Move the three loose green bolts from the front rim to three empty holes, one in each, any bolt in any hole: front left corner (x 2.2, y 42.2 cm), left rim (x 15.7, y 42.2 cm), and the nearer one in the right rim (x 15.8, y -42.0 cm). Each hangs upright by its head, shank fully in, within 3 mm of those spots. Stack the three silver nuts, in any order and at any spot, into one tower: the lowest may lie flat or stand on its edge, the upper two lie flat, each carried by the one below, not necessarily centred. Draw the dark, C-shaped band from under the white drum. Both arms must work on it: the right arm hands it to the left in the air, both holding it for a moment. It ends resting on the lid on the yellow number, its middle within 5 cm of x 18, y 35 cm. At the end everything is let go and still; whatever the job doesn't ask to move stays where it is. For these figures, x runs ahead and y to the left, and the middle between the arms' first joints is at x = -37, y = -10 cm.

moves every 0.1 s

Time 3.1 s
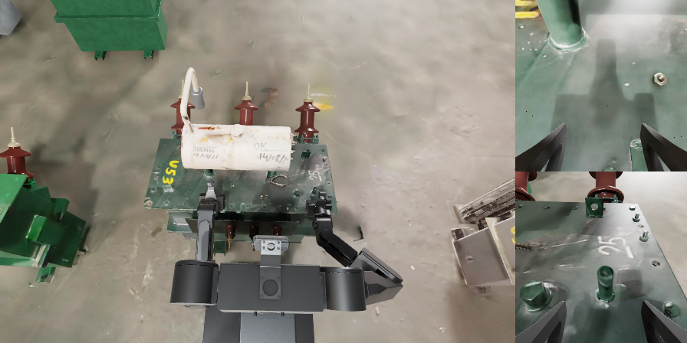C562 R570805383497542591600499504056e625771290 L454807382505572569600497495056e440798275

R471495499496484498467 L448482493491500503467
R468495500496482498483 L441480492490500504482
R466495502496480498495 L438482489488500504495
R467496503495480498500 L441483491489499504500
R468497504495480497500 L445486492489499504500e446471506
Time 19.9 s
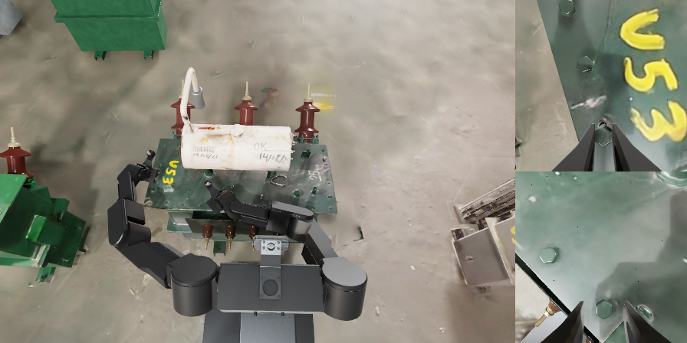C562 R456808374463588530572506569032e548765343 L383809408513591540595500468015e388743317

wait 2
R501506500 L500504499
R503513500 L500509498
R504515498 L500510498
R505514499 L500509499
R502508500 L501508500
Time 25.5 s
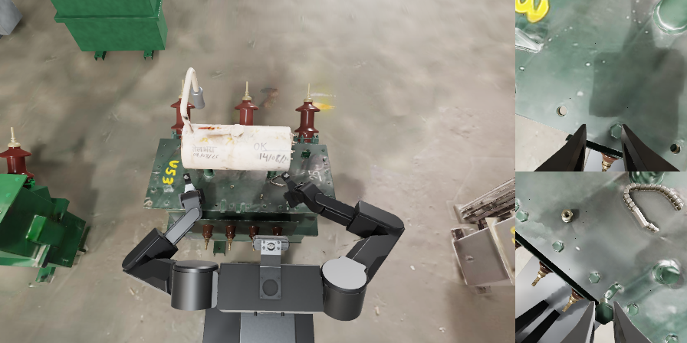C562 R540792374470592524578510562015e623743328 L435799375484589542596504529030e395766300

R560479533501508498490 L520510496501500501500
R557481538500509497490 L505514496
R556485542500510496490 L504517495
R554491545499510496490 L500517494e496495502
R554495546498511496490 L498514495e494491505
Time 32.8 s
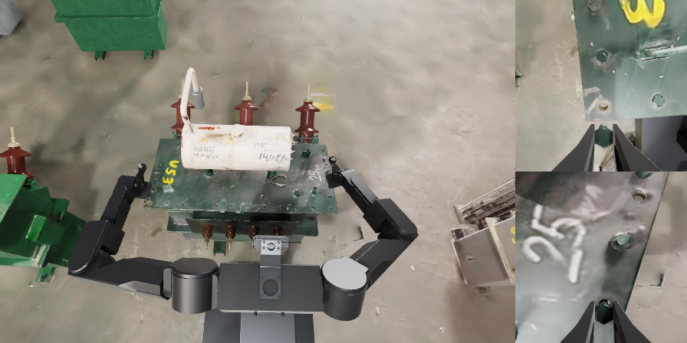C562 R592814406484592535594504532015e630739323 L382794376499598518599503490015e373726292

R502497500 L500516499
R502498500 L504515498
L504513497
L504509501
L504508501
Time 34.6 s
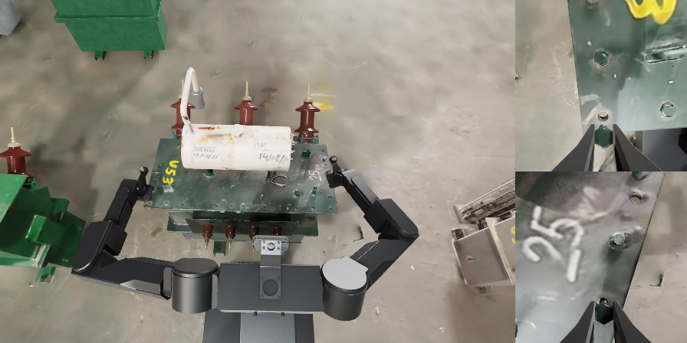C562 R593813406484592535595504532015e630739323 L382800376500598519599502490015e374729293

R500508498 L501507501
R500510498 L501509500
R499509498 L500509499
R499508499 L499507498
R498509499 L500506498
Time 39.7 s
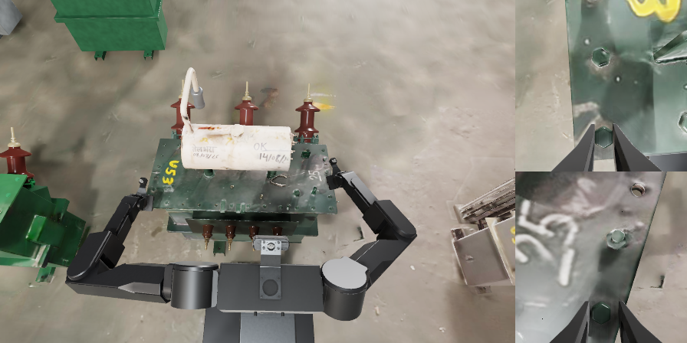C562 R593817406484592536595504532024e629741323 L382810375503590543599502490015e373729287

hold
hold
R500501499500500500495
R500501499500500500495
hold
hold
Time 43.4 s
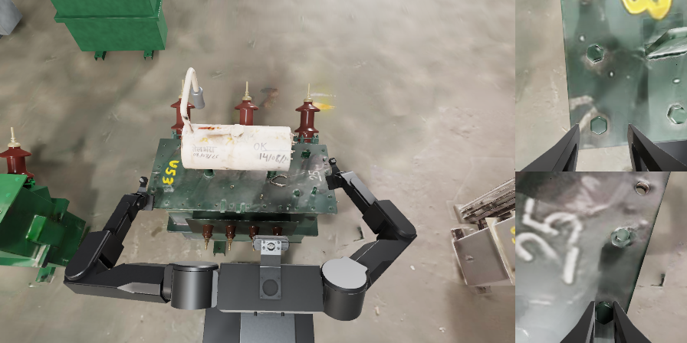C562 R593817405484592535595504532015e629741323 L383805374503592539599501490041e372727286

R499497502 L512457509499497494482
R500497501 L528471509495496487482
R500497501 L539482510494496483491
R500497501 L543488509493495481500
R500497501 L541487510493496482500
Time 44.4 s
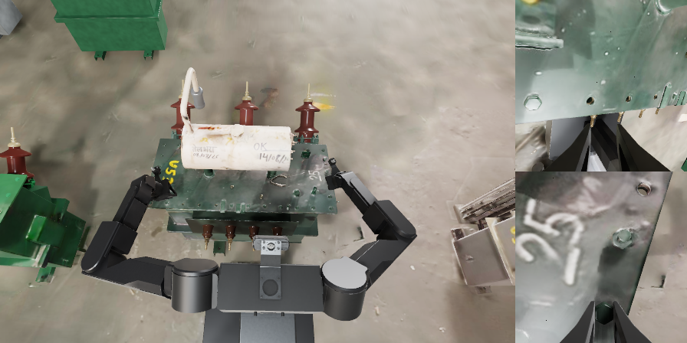C562 R592817405484592536595504532015e629741323 L414794375546588512586452518022e376736294

R500498501 L539486508492495482500
R500498501 L537487508492495482500
R501498501500500500536 L539487507492494482500e508509514
R500498501500500500536 L538488507491493482500e508509513
R501498501500501499529 L536491503491495484500
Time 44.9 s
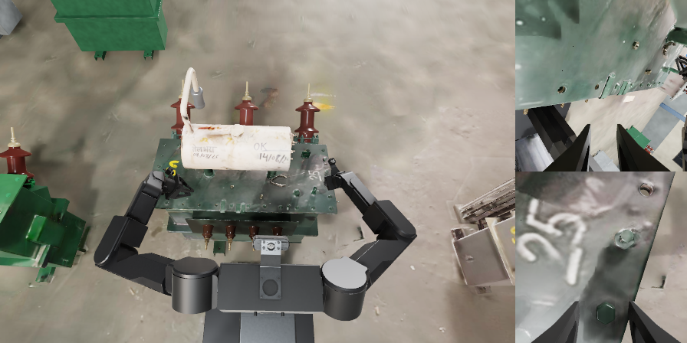C562 R592817405484592536595504532045e629741323 L435789377573568503562432540022e382745301

R501498501500501500509 L541494502490495482500
R499498501 L542492503490495481500
R500498501 L539491504491494482500
R500498501 L538491504490494482500e526540503
R500498502 L539491504490494481500e533546502
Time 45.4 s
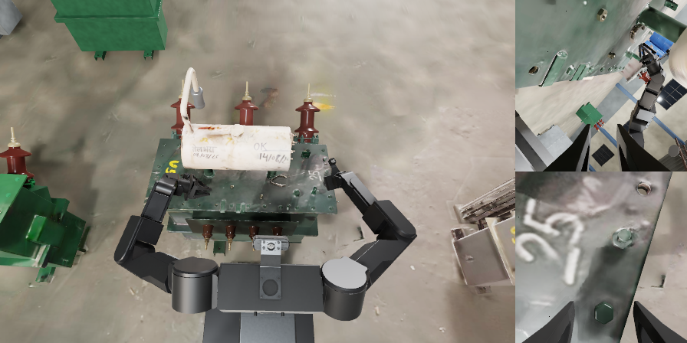C562 R592817405484592536595504532049e629741323 L456787377590543499535428560022e392758305

R500498501 L544489506491493479500
L541489504490494480500
L532490505492494484500e539538499
L530491505492494485500e544539498
L530491503496496487500
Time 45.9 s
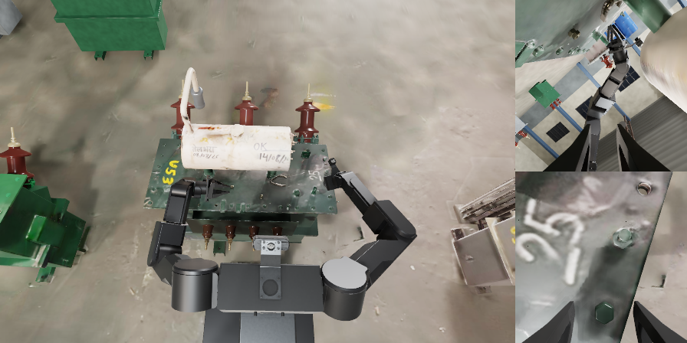C562 R592817405483592536595505532049e629741323 L477784379599517503509434575022e410777306

L522493502499498493500
L509495501500498497500
L505495500e516511498
L507496499e517511499
L509494500501500496500
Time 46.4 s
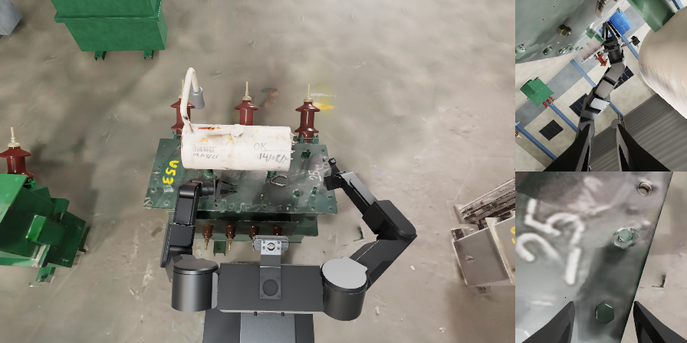C562 R592817405483592536595505532049e629741323 L483785380599514505506435576022e419783307

L503494500
L500495501
L501494501
L502494501
L502494501
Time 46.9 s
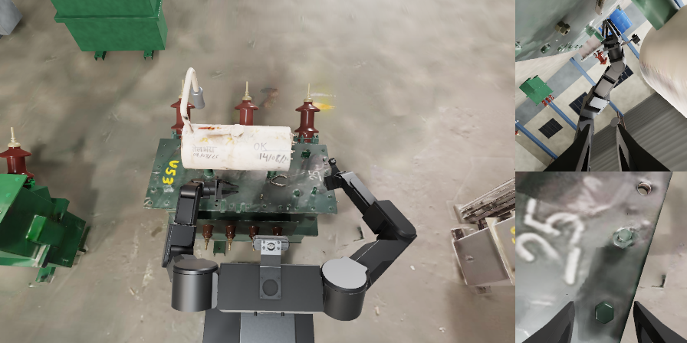C562 R592817405483592536595505532049e629741323 L484785379599513504506435576022e420783307

L501494501
L500495501
L500495500
L500495500
L500495501
L500495501
L499496501
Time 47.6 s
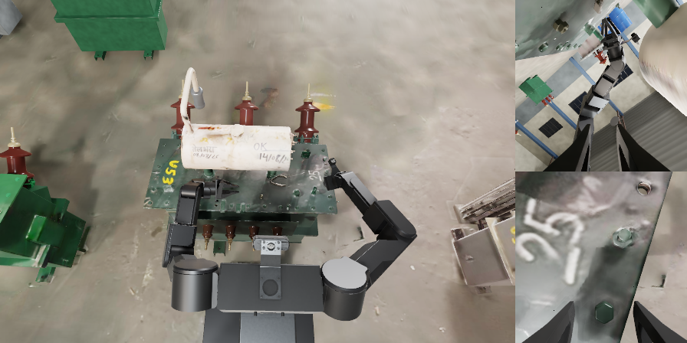C562 R592817405484592536595505532049e629741323 L485784379599513504505435576022e420784307

L499497501
L499498500
hold
hold
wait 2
R501491501
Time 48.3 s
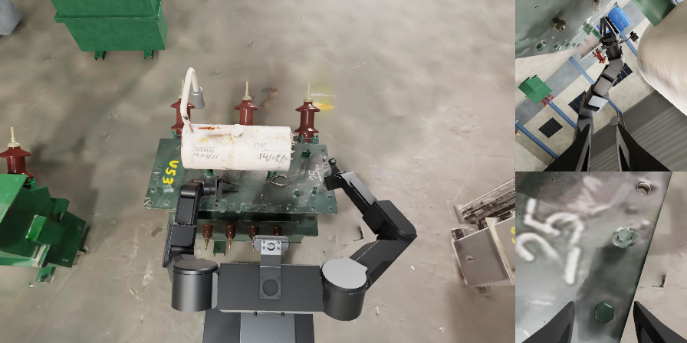C562 R592817405484592535595505532049e629740323 L484784379599512504505434575022e420784307

R501481502
R501467505
R499457508503499500500
R483460507507492499476
R469469504509485497476
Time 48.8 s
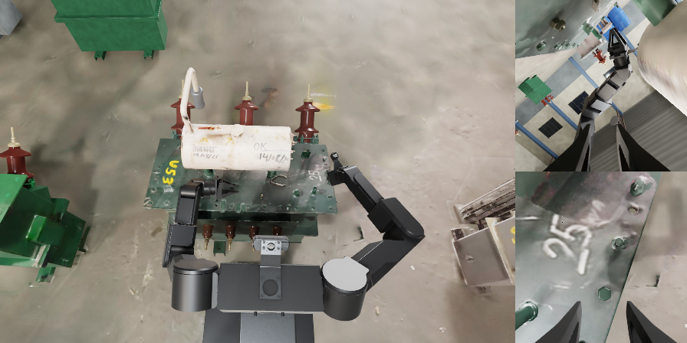C562 R592805405484592536594503534038e632735321 L484784379599512504505434575022e420784307

R457481498510481496488
R453486496511480496500
R453496489509479496500
R454500487509479496500
R453503484510479496500
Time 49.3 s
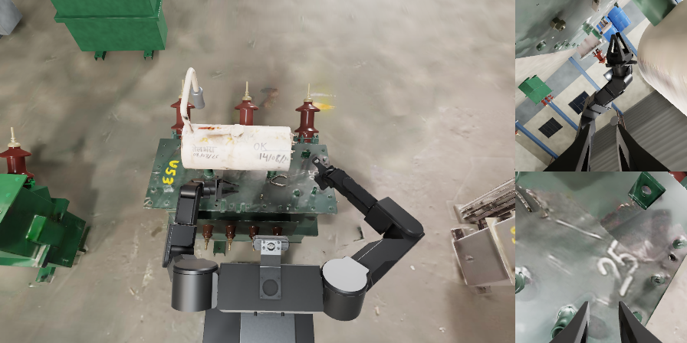C562 R573799402478586547575484564024e632735323 L484784379599512504505434575022e420784307

R452504481509479497500
R451505476508479497500
R451505475508479496500
R446507477508479496500
R443508482508479497500
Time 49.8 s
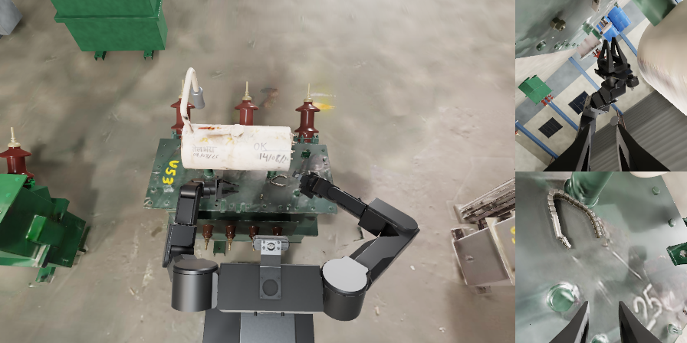C562 R555799396470580553550466579024e629736326 L484784379599512504505434575022e420784307

R445511488506480498500
R452513495506483497500
R467515502505490498500
R478516506502495499500
R490514507
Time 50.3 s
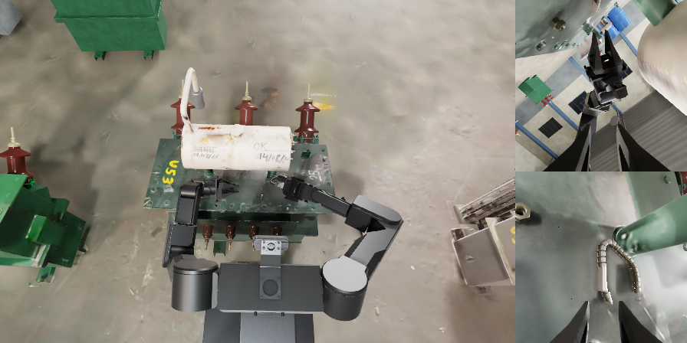C562 R535805393460576551529458586024e619742334 L484784379599512504505434575022e420784307

R493512506
R494509504
R493508503
R493507502
R493507502e493508501
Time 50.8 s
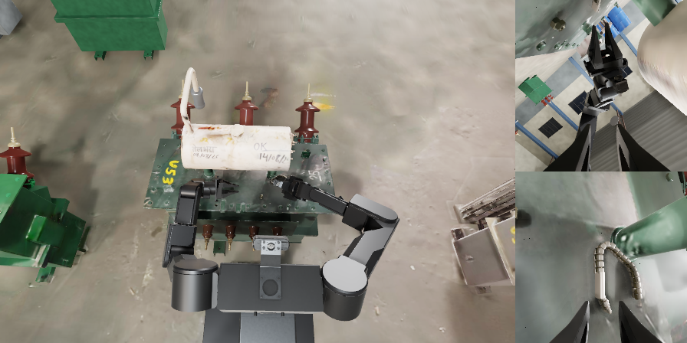C562 R534807396460576551529457586024e617743335 L484784379599512504505434575022e420784307

R494506501
R494507500
R494507499
R494507499
R493506498
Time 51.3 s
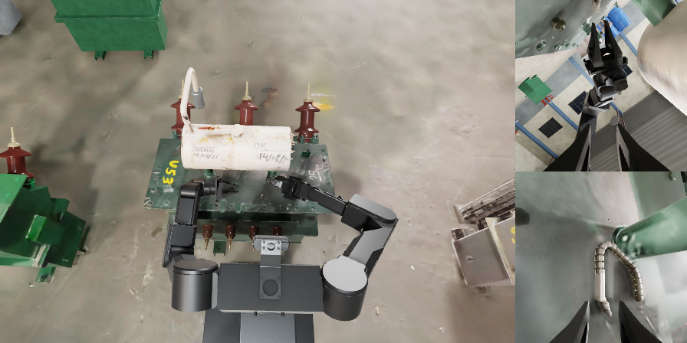C562 R534808396461577551528457586024e616743335 L484784379599512504505434575022e420784307

R494506498
R495506498
R495506498
R496504498
R498501499
hold
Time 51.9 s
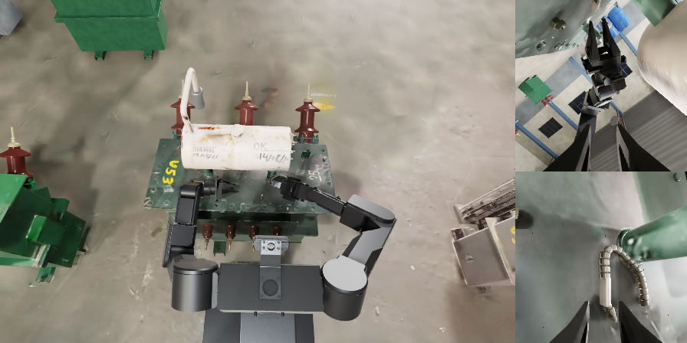C562 R533809396460577551527457586024e615745336 L484784379599512504505434575022e420784307

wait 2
R497506504
R494511508
R494513508
R497512505
R501509504
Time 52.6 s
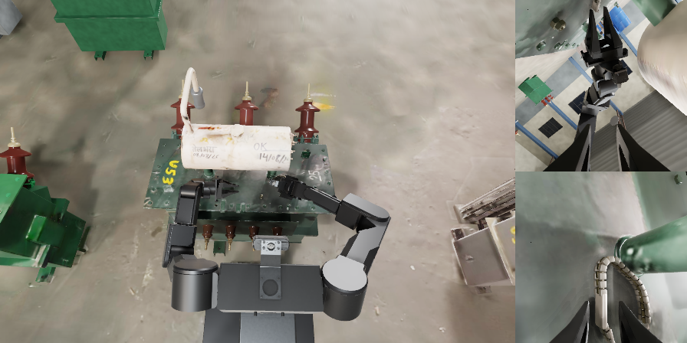C562 R530812399460576551528457586024e612746337 L484784379599512504505434575022e420784307

R501507502
R500504500
R499503499
R500502499
R500502499
R500502499500500499496
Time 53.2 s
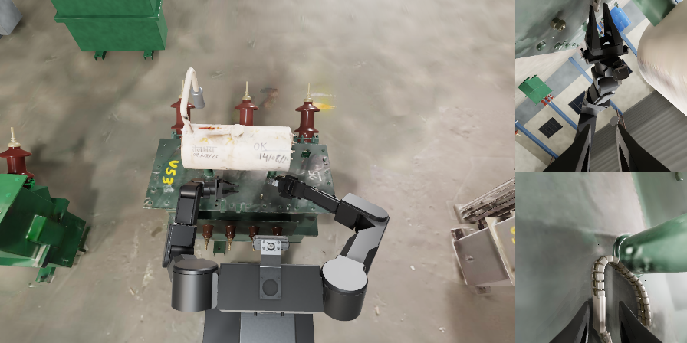C562 R531813400460576551528457586024e611747338 L484784379599512504505434575022e420784307

R500502499
R499502498
hold
hold
hold
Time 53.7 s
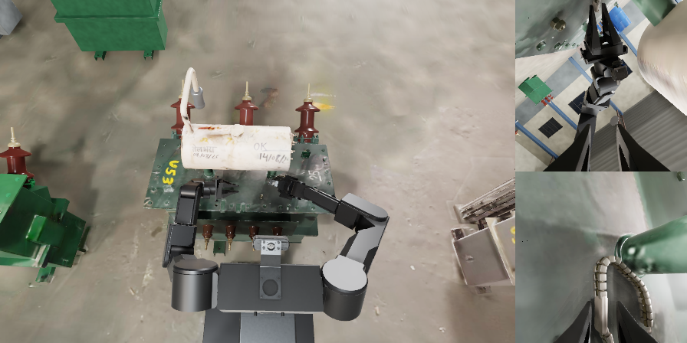C562 R530814400460576551528457586021e611747338 L484784379599512504505434575022e420784307

R500500499500500500480
R500500499500500500480
R500500499500500500492
R500500499500500500495
R500501499500500500495
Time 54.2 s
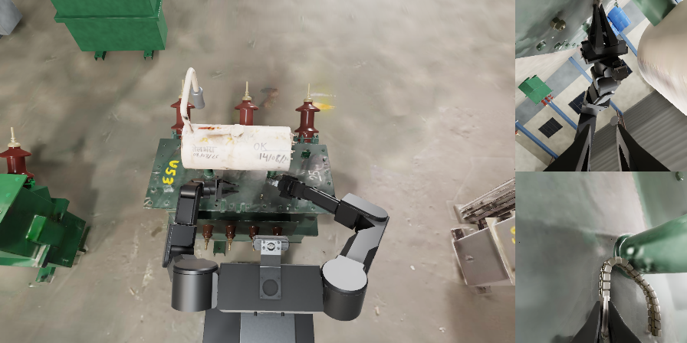C562 R530813400460576552528457586006e611747338 L484784379599512504505434575022e420784307

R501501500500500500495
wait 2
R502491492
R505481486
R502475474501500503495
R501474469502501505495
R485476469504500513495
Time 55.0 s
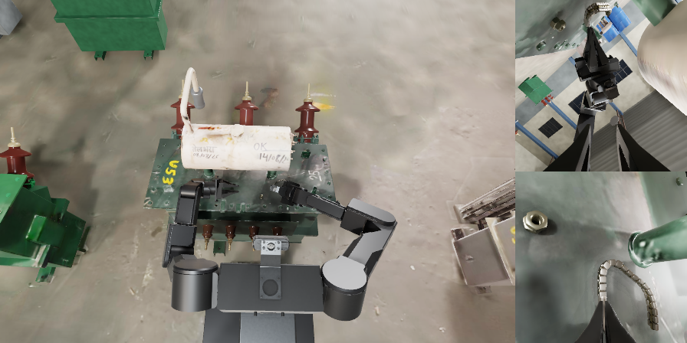C562 R530807389458574553531457585001e616747333 L484784379599512504505434575022e420784307

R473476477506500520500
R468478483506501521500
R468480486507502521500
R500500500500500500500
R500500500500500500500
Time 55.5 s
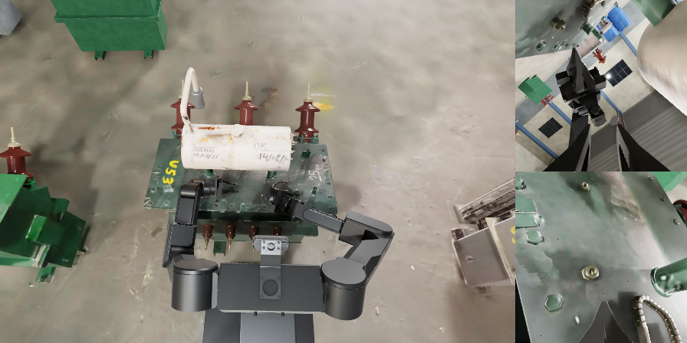C562 R519804380443561555539461583000e617756327 L484784379599512504505434575022e420784307

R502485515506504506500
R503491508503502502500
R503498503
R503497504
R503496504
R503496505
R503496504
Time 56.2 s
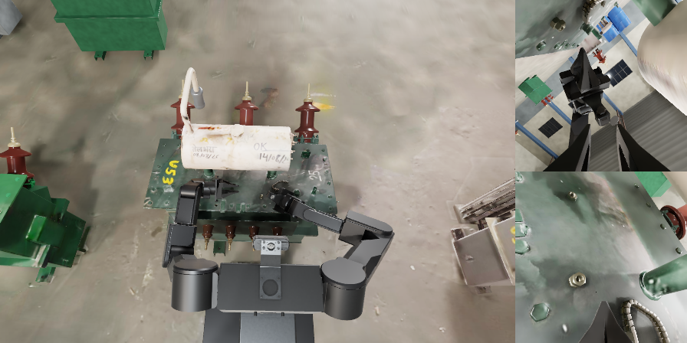C562 R519802382442556560543459580000e617755327 L484784379599512504505434575022e420784307

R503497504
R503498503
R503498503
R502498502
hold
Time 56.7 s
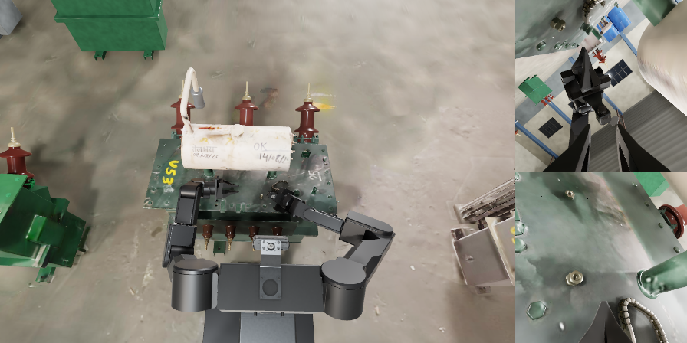C562 R519802383443556560544459580000e617754327 L484784379599512504505434575022e420784307

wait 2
R508499504497499498525
R517500507493497497525
R528496515491497495518
R535495520489497492500
R533495520487496491500
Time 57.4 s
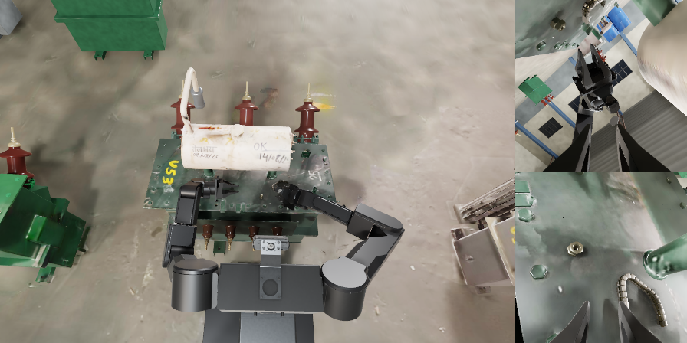C562 R529802383443570542533473591024e622746329 L484784379599512504505434575022e420784307

R530496520486496491500
R524498519487496492500
R520500518489497492500
R510507513492499494500
R498510510496499497500
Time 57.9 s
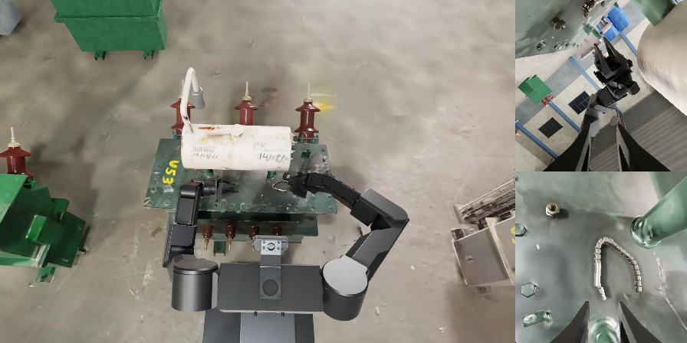C562 R540802390450583524526488596024e622736334 L484784379599512504505434575022e420784307

R489512503497498499500
R490510502
R492507502
R493508500
R492508499
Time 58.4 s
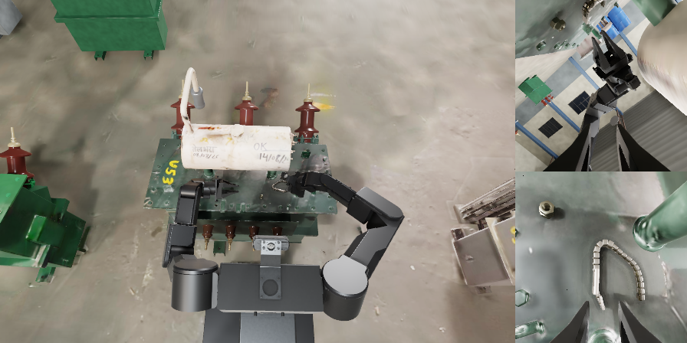C562 R538804391450584522526490596024e619737336 L484784379599512504505434575022e420784307

R492508498
R492507498
R493507498
R493507497
R494507497
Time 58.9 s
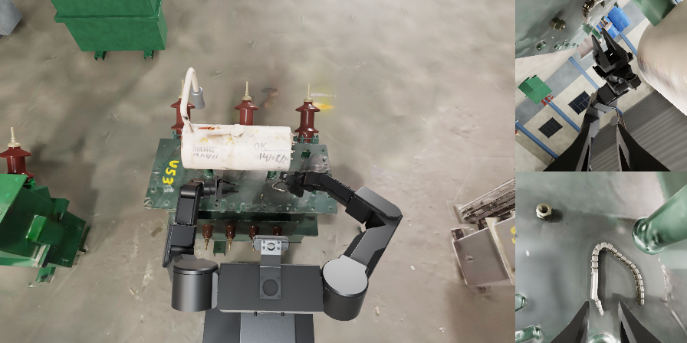C562 R537805392450584522525490596024e618737337 L484784379599512504505434575022e420784307

R494506496
R494506496
R494506496
R494506496
R495505497
R498504498
R500503498
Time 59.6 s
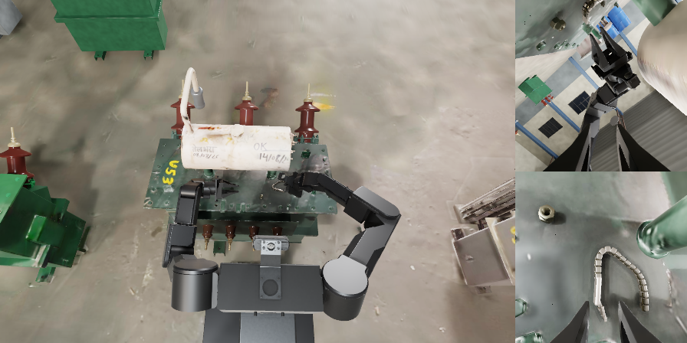C562 R536806392450584521524490596024e617738337 L484784379599512504505434575022e420784307

R500502498
hold
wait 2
R495508500
R491515500500498501500
R489517499
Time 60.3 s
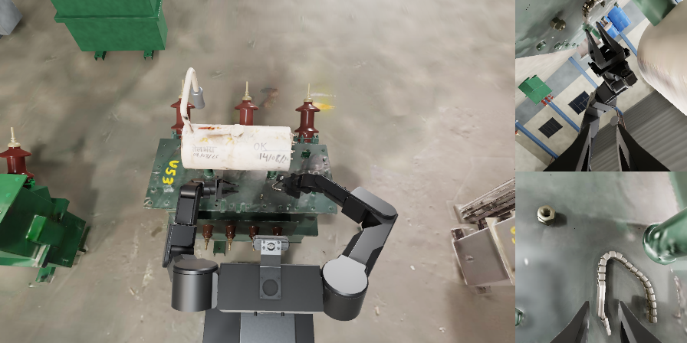C562 R533810391449583521523490597024e615740338 L484784379599512504505434575022e420784307

R494514501
R498508503
R499505502
R499503501500500500496
hold
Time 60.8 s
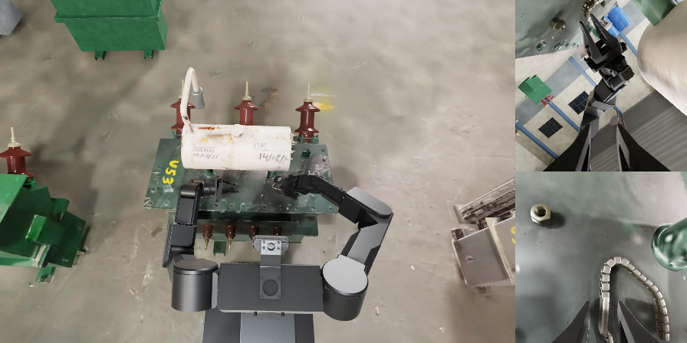C562 R532813392449583520523490597021e612741339 L484784379599512504505434575022e420784307

hold
hold
hold
hold
R500500500500500500480
R500500500500500500480
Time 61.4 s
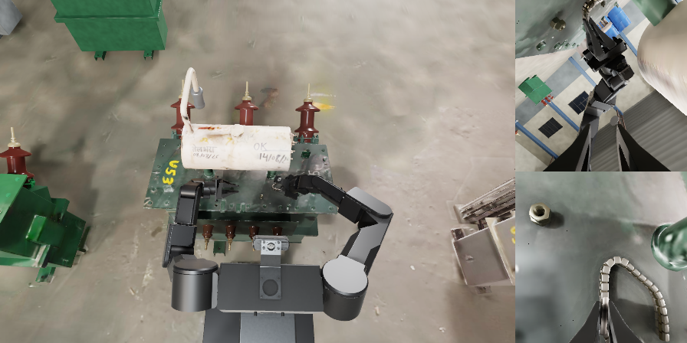C562 R532813392449583521523490597006e613742339 L484784379599512504505434575022e420784307

R500500500500500500494
hold
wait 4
R502487496
R504474492
R500471475501500503496
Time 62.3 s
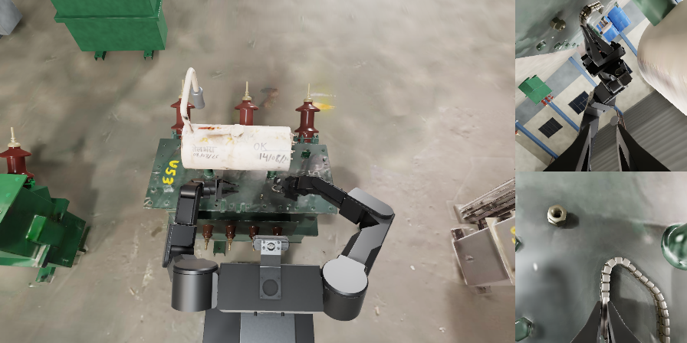C562 R532812389450585518522492597005e614741339 L484784379599512504505434575022e420784307

R499475465503501505496
R484476467505502514496
R473481474506502520496
R468480483506503521496
R468478489507505520496
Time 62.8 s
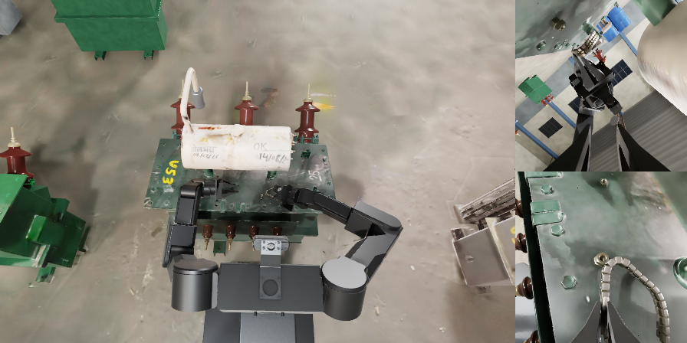C562 R522802378432566532533488594005e620748329 L484784379599512504505434575022e420784307

R468479490507505521496
R467481487506503522496
R467482488507504521496
R470481490507505521496
R470483489506504522496
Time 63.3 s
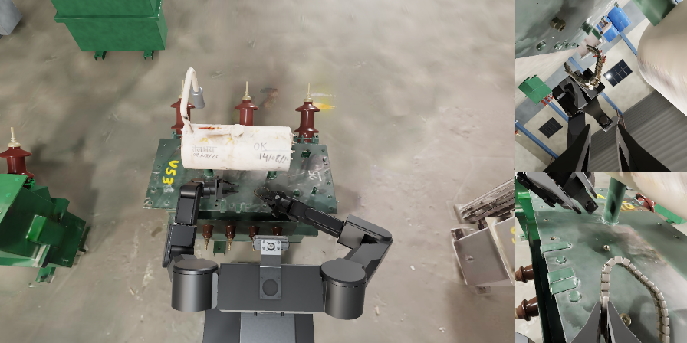C562 R507795374417531546546491588005e616761322 L484784379599512504505434575022e420784307

R472487492506504522496
R472488493506505521496
R474490495506506519496
R477490494505505517496
R480492496504505514496
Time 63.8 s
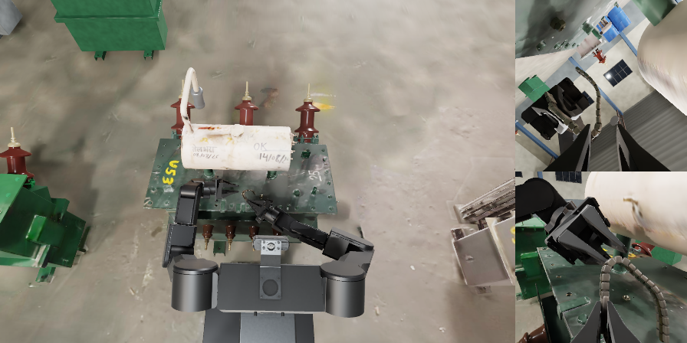C562 R492789369416495554554498584005e604775317 L484784379599512504505434575022e420784307

R487493500503504510496
R491495501502502507496
R498496503502502503496
R502498504
R502497503
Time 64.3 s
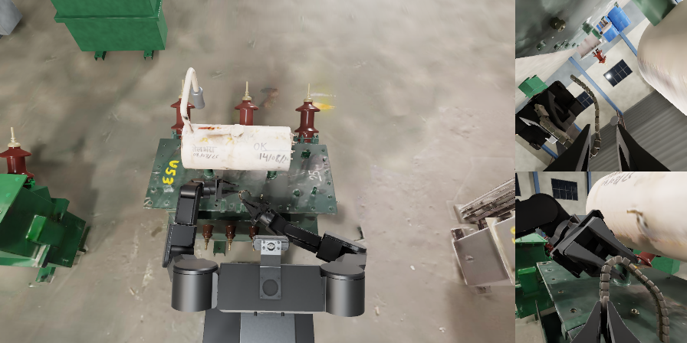C562 R489788368418487556556500583005e599779315 L484784379599512504505434575022e420784307

R502496504
R502496504
R502496504
R501497502
R501498501
R501498501
hold
L507502499498498500500
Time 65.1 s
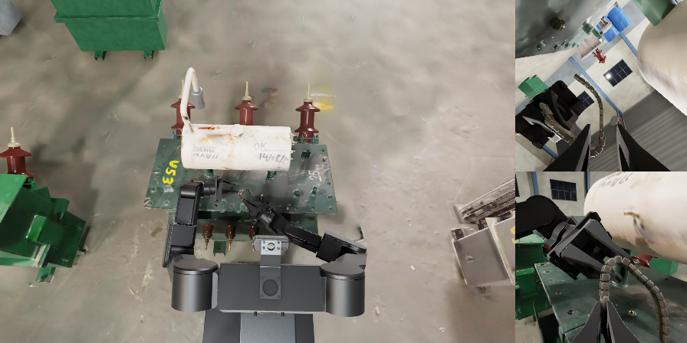C562 R489788369419486556557500582005e599779315 L484784380599513505505435576022e421784307

L514505498497497500500
L520501498
L520502497
L511501499
L504501499
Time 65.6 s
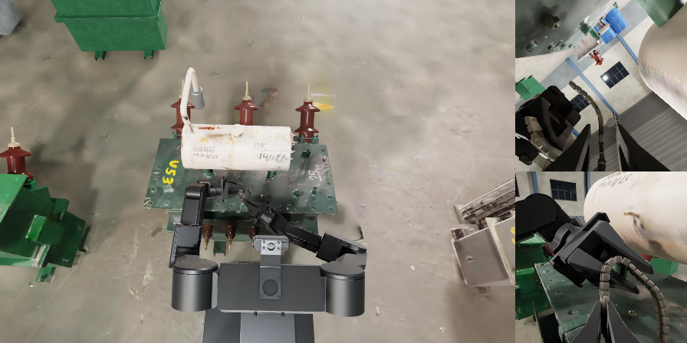C562 R489788369419486557557500582005e599779315 L491784379599512507503436577022e426786307

L501502499500500500478
L501502499500500500478
L501502500499500500492
L501502500500500500494
L501501500500500500494
L501502500499500500494
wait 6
R500500500500500500526
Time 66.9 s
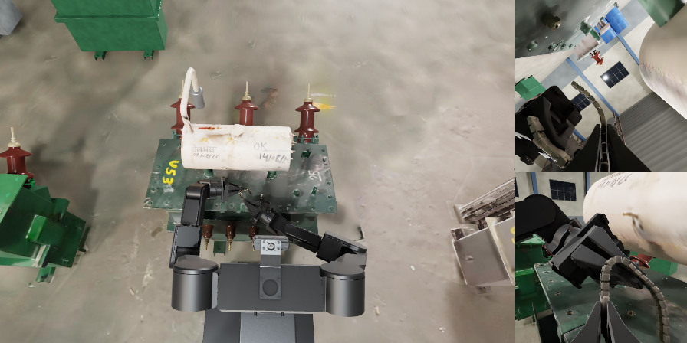C562 R489787369419486557557500582008e599779315 L491784379599512506503436577006e426787307

R500500500500500500526
R500500500500500500519
L497501500
L497501500
L497501500
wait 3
R509502494 L487499499
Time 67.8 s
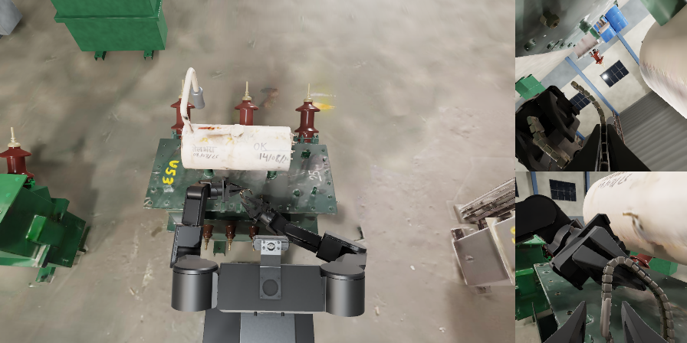C562 R489787369419486557557500582029e600779315 L491784379599511506502436577006e425786307

R519503488 L475498499
R520509492496500496500 L466497499502499504495
R514516499491501492500 L466494499504500506495
R496513513489503490500 L460492498508502510495
R484513524488503487500 L454492497511503515494
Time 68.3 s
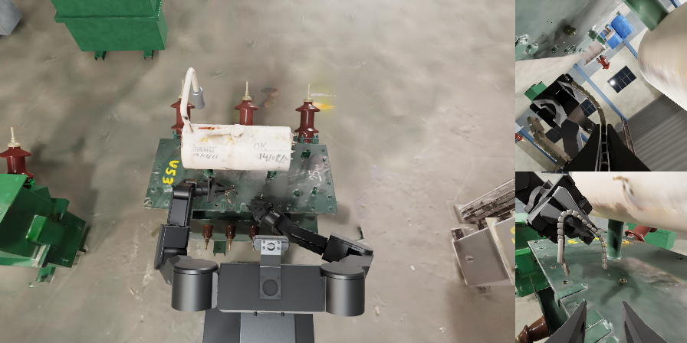C562 R494796369420507560560504580029e603777314 L474784378598521506510433573006e412780304

R476507532488502488500 L451497497512503519495
R474504536489503488500 L453496498513504519495
R478509535489504486500 L459502498513505519495
R479513534488503486500 L463506499513504519495
R479511532489503488500 L468505500512504518495e470465495
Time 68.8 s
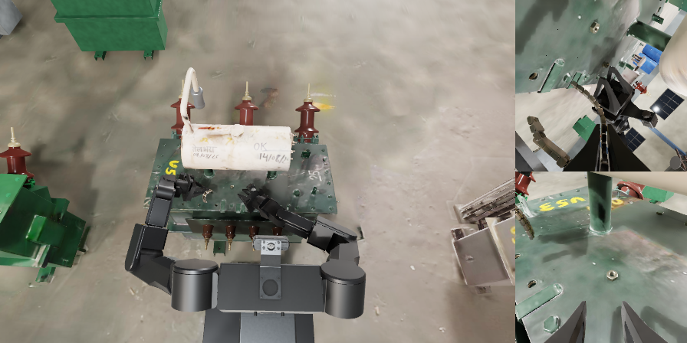C562 R484802385429540558566507575029e590775328 L451786378586550510538425555006e394765300

R481510531491503489500 L470503502511505519495e471463497
R484512522494502492500 L467501502510505520495
R486512518497501495500 L472495508513504518495
R491512511498501497500 L474496507513505518495
R493509508 L474493508512505518495e484471500
